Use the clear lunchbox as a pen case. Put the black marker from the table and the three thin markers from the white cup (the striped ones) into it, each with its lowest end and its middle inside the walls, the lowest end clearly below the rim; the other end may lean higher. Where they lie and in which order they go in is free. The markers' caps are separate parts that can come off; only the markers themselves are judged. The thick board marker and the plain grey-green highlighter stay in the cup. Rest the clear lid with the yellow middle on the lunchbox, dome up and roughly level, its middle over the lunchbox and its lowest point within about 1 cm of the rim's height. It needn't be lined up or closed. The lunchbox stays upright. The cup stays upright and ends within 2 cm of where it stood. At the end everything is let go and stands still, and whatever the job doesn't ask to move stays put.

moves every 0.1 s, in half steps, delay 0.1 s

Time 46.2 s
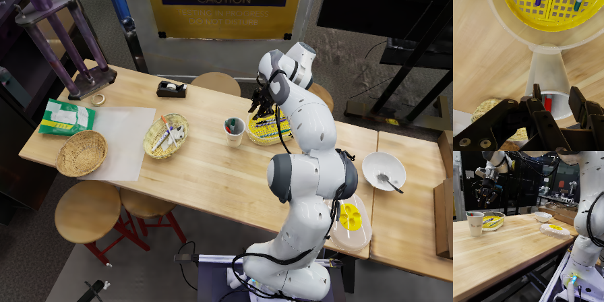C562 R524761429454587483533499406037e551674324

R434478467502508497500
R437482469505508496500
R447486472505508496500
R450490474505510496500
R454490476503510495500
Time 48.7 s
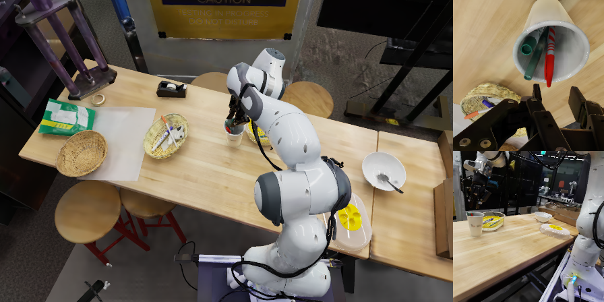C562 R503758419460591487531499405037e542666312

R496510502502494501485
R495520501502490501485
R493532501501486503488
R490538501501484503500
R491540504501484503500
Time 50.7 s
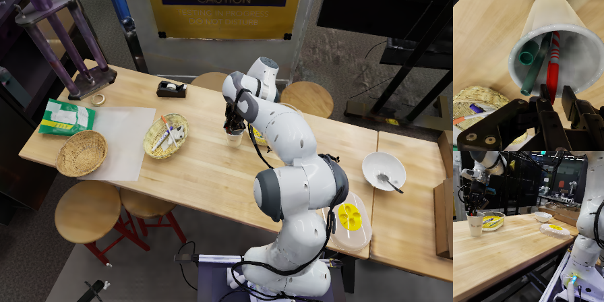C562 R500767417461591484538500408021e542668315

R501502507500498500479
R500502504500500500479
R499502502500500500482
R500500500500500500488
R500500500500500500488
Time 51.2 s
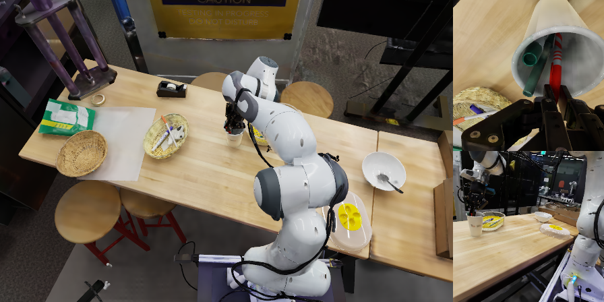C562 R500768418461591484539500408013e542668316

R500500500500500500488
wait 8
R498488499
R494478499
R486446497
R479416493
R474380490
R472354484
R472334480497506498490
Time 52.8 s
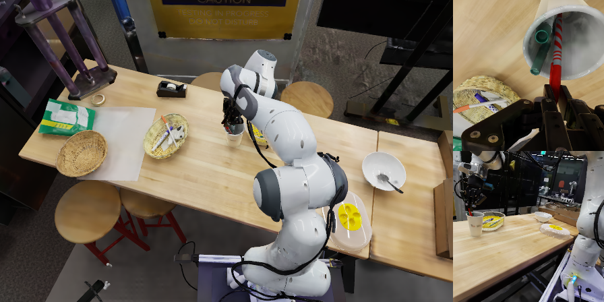C562 R497761419461590484541501409013e542668315

R473326478497506498490
R488344481498512496490
R502366488499518495490
R530412496499532490490
R555448504499542486490
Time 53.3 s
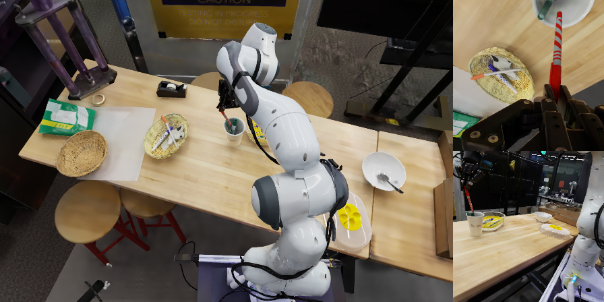C562 R493734418461591485539502408013e540666310

R575476506500552484490
R582490510501556482490
R583504508502560480490
R581516503502560480490
R577528498500560479490
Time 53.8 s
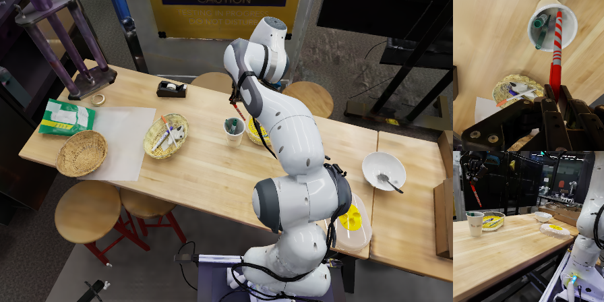C562 R505730424468595496510499400013e541664307

R575534497500560479490
R574536496499562481490
R574536496499562481490
R572534495497562482490
R570532494497562482490
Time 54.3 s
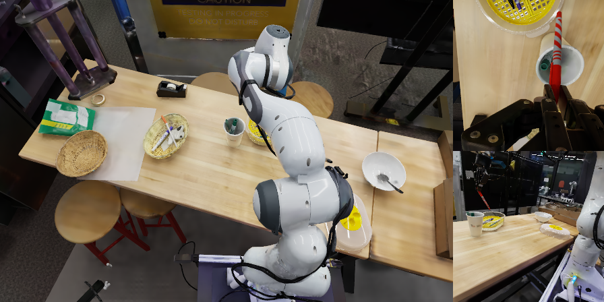C562 R517737428478598503479499402013e541664306

R566530496497562482490
R563530499494562483490
R561532502493560484490
R559532506492560486490
R557532509492560486490
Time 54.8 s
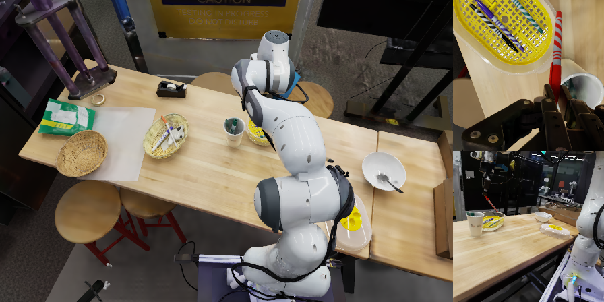C562 R529745429493600503444499417013e542664307

R553528512489562487490
R549524514489562487490
R548520513486560488490
R544518511484560488490
R541516512483560490490
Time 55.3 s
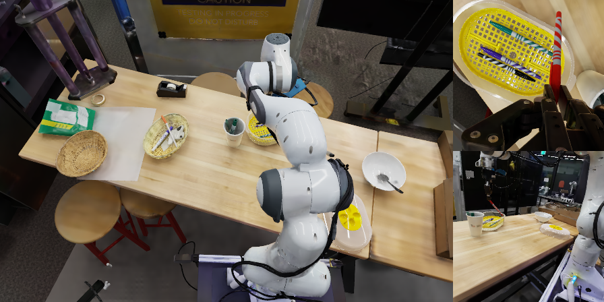C562 R539752431501600498419500441013e544667314

R539514513483560490490
R539514513482560492490
R537514512482560492490
R536514514481560494490
R534512513481560494490
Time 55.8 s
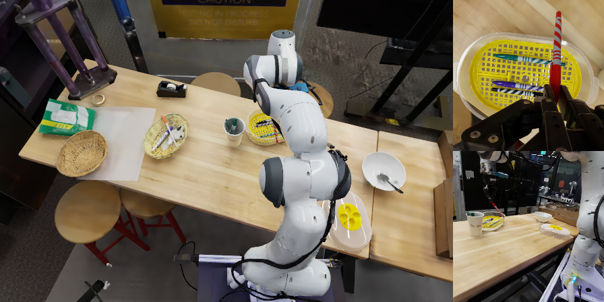C562 R547758432503599486404499472013e546673323

R530512512480560495490
R525510512479560497490
R521510512479560500490
R518510513480562503490
R515508513482562503490
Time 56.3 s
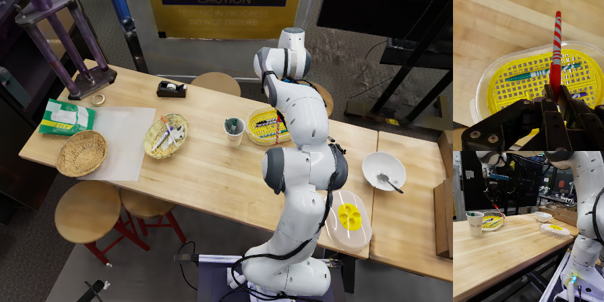C562 R555762434499597474400500506013e549682334

R514506512481560505490
R514506512480560507490
R514504512482560508490
R515504513481560510490
R516502512482560511490
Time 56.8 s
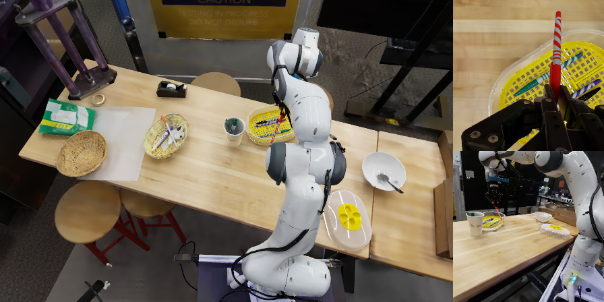C562 R559767435486593466408500539013e554692342

R514502512484560512490
R512502511483560513490
R510500510483560513490
R509500508485560514490
R509500508485560514490
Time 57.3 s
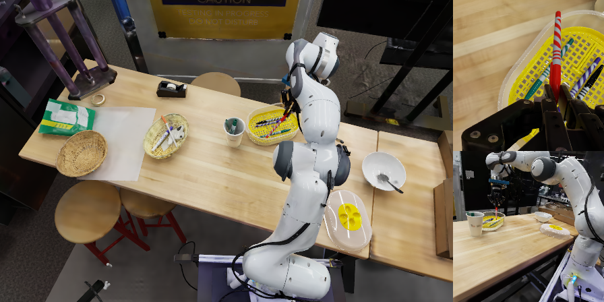C562 R563770437469589466425499566013e560700346

R506498506486558517490
R505496507487554515490
R501496505490544513490
R500498504491542511490
R496498502491542511490
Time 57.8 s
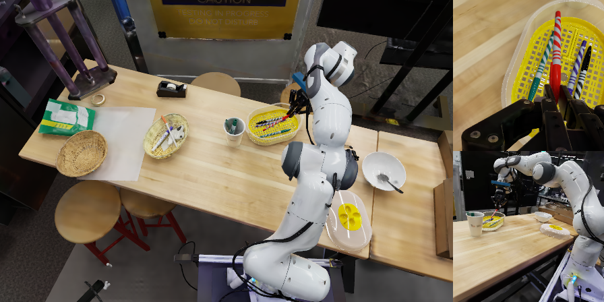C562 R567773439452583472449499586013e566703346

R494496499492540509490
R494494494492534509490
R494488490493530508490
R492480486494522506490
R490476485495518504490
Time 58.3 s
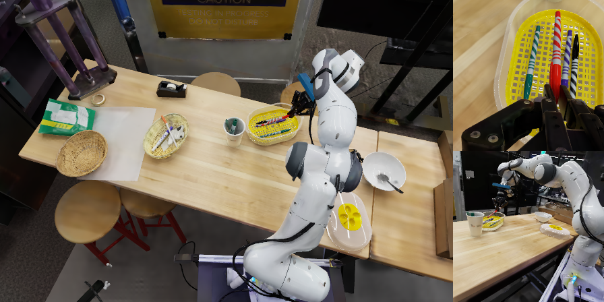C562 R568777441442579480466499594013e569703345

R488472484496512502490
R488472484496510502490
R488474484496510502490
R489476487496510502490
R490480485497508501490
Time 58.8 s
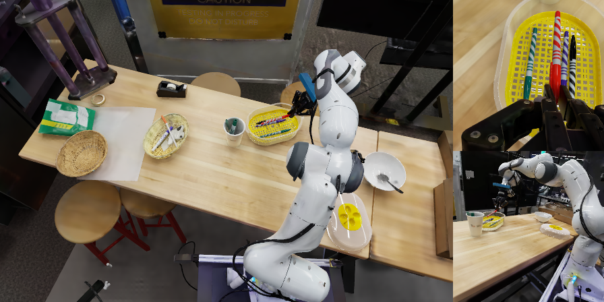C562 R568776441441578482469499595013e569701344

R493488484
R492498486
R494506490
R495510497
R497510501
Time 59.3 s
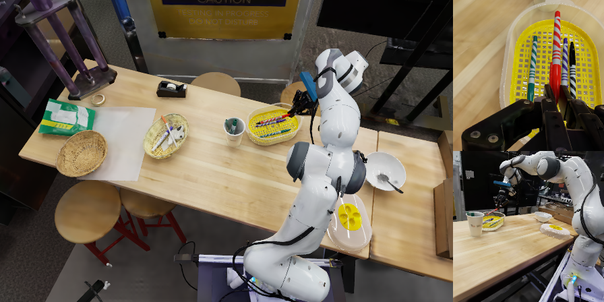C562 R567773439440578483473500596013e569697341

R500506504
R501500505
R501498505
R501498505
R503498506
R503498506
R503498506
R502500504
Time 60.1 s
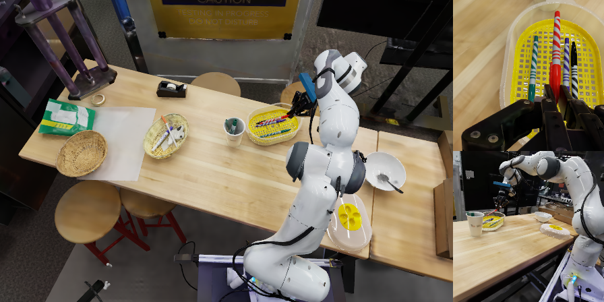C562 R566774439440578483473500596013e568697342

hold
hold
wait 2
R502516501
R500526500
R499550502
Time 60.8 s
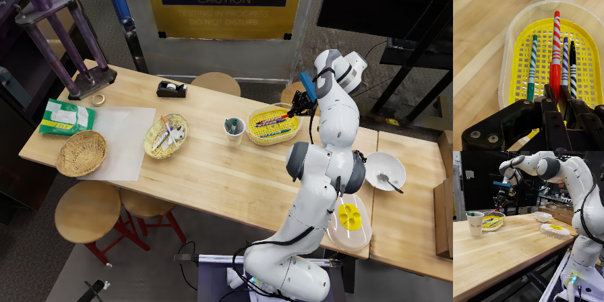C562 R567774439440578483473500596013e568697342

R501572503
R501578503
R500578500
R500558496
R500540496
